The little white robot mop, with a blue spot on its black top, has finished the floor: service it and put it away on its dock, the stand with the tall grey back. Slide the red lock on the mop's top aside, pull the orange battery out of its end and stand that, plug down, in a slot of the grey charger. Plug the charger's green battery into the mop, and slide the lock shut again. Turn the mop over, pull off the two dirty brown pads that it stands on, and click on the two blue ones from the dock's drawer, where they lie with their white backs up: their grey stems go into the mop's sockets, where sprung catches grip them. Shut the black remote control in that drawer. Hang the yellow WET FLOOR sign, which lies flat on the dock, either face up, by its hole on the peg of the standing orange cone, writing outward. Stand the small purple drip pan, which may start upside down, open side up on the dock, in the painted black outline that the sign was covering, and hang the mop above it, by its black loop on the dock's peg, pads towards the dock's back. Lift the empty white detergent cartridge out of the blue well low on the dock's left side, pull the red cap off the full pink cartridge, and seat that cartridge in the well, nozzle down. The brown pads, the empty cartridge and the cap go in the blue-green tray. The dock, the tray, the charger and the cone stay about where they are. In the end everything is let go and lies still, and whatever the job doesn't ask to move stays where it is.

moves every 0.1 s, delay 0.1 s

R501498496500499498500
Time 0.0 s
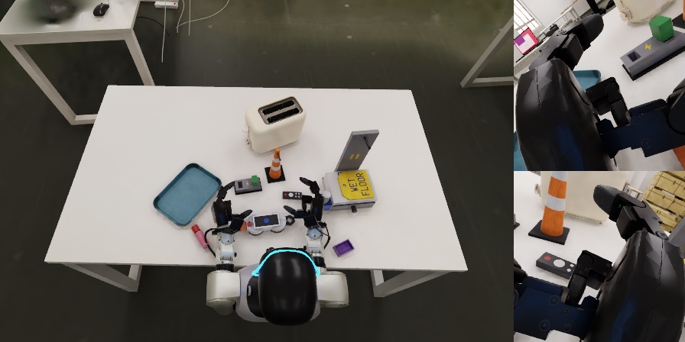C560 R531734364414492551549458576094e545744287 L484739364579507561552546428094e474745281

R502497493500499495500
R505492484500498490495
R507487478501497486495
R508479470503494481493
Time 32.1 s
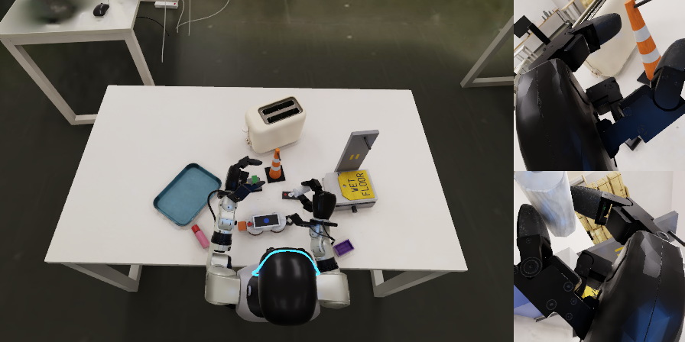C560 R538728365448542575522422558028e558742286 L501719376597512523516543411051e468739305

R480472496509480514490
R478473496509480514490
R476476496509480513490
R473479496508479514490
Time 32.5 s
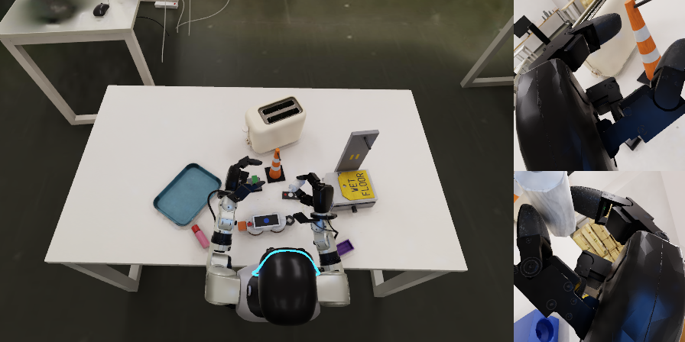C560 R532717365429523566522418552028e559741291 L501719376597512523516543411051e468739305

R471481496507479514490
R467485496505479515490
R464489497504479515490
R461495498502479516490
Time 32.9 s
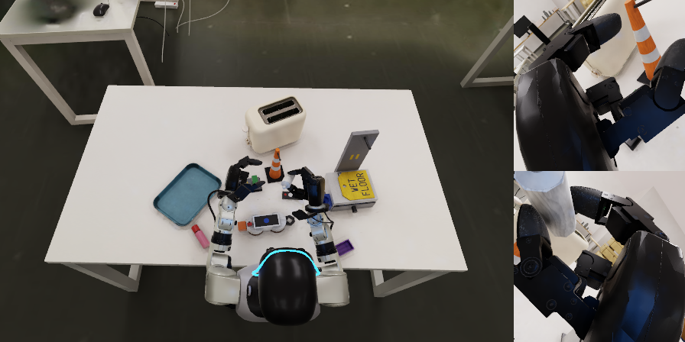C560 R524710365414505551524416549028e556740298 L501719376597512523516543411051e468739305

R460499499500480516490
R463504499495482514490
R466506499492483511490
R471509499486485506490
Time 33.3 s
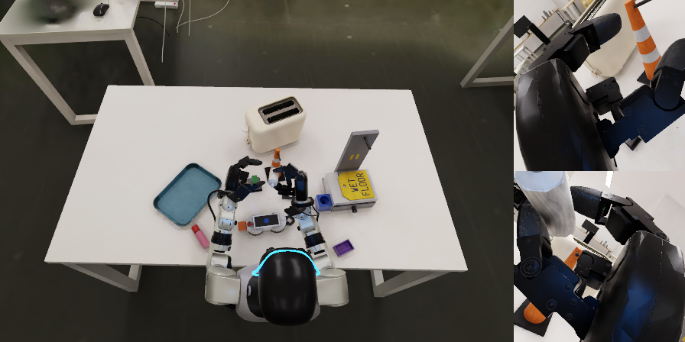C560 R512709367406490533527421554028e550738304 L501719376597512523516543411051e468739305

R475510500482486503490
R478510500479487500490
R479509499479487499490
R479508499478487498490
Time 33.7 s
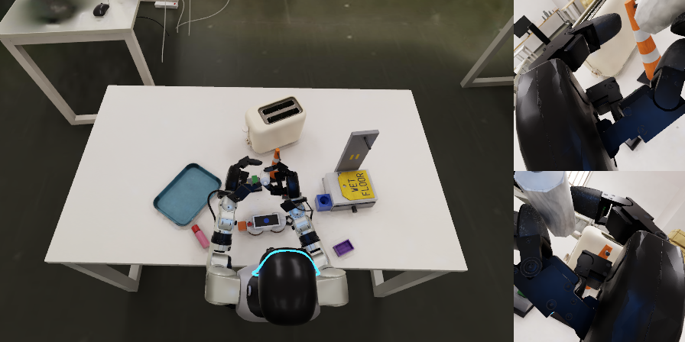C560 R506712368403494522521434572028e548738305 L501719376597512523516543411051e468739305

R479508499478487498490
R478509499477487498490
R477511499476487498490
R478513498477488498490 L502499499
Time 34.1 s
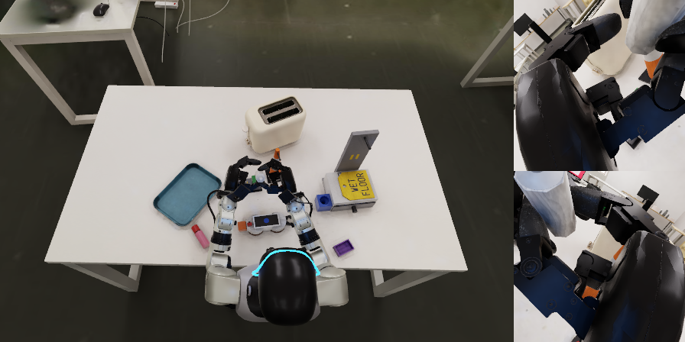C560 R502714370401501512511453588028e547737307 L500720377596512525517543411051e468739305

R480513497479489498490 L503498498
R482512496482490498490 L504497498
R482511496485490499490 L505495497
R483511496486491499490 L506494497502503499500
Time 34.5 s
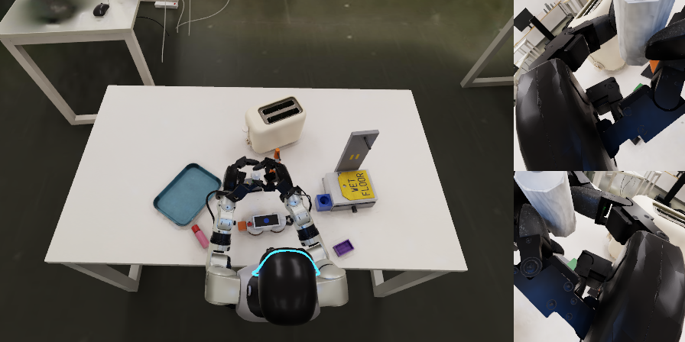C560 R498716371400504504502472596028e546734311 L499721377595513527519542411051e468739305

R483511496486491499490 L506494497502503499500
R485511495488493499490 L506493496503503499500
R486511495490494499490 L508493496503504499500
R486510494490494499490 L509492496503504499500
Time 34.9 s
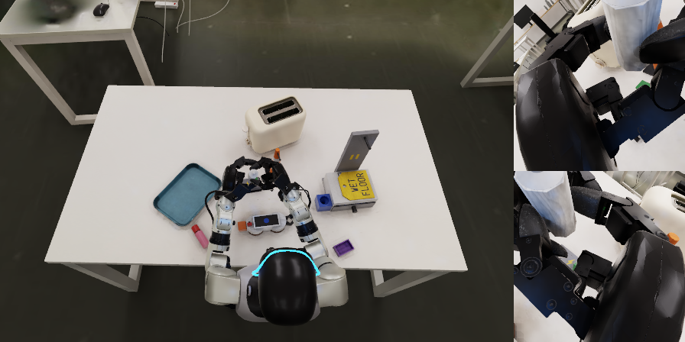C560 R496717372400505498497482598028e545732313 L498721378595514528520541411051e467739305

R487510494492494499490 L509492496503504499500
R488508493494495500490 L510491495504504499500
R489508493496495500490 L510490495504505499500
R489507493496496500490 L510490495505505499500
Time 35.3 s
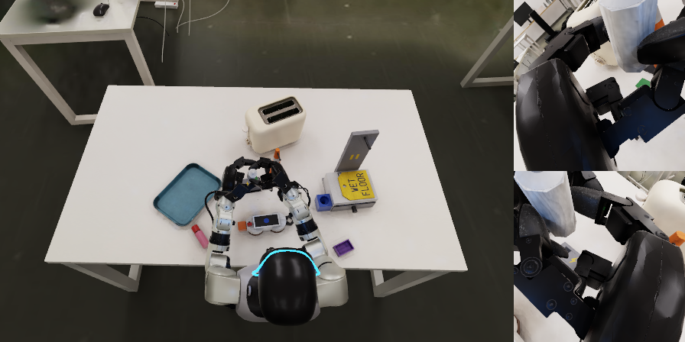C560 R496717373400506497496486599028e545732314 L497722378595515529521540411051e467739305

R489507493496496500490 L510490495505505499500
R489507493496496500490 L510490494505505499500
R489507492496495500490 L510490494504505499500
R489507492496495500490 L510489494504505499500
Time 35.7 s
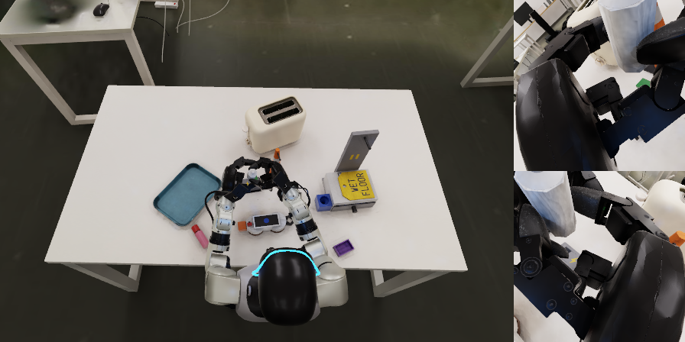C560 R496717373400506497496486599028e545732314 L497722378595515529521540411051e467739305

R489507492496495500490 L508488493506505500500
R490507492496495500490 L506486492507505502500
R490507493496496500490 L501482489511504506500
R490507493496496500490 L497478486515504510500
R491508494496497499490 L491474484519504513500
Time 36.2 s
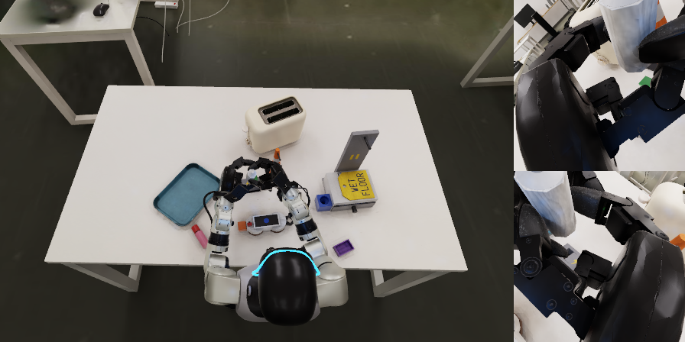C560 R495717372400504494493486599028e544732314 L496722377594518530519543412051e465738304

R494510496496498498490 L489470482521504515500
R496512499496500498490 L488468480522504516500
R499514501495502497490 L487467480523504517500
R501517504494503496490 L489469480523505518500
